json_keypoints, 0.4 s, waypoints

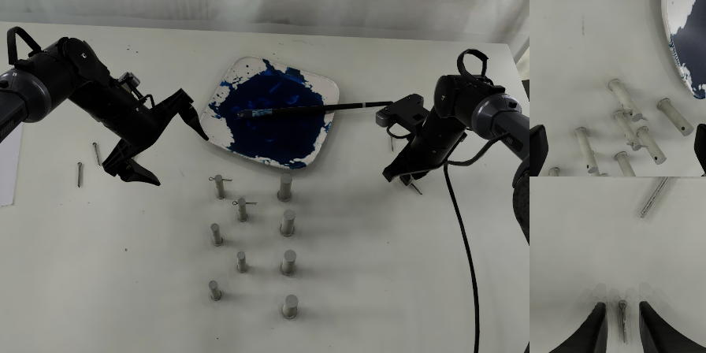R 404 -273 24, 1 0 -100, 52 -85 0, 22. L 374 137 118, -1 -49 -87, 57 -72 39, 99. Camera 4 0 716, 49 -1 -87, 2 -100 2
{"right": {"points": [403.3, -273.8, 144.2, 393.2, -255.6, 24.2, 414.7, -291.1, 24.2]}, "left": {"points": [375.9, 195.4, 222.8, 408.6, 93.9, 141.6, 340.3, 179.8, 94.5]}}

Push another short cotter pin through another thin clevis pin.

{"right": {"points": [401.5, -273.4, 127.0, 391.1, -254.9, 7.0, 413.6, -291.0, 7.0]}, "left": {"points": [375.8, 195.7, 222.8, 408.6, 94.0, 141.7, 340.2, 180.2, 94.5]}}
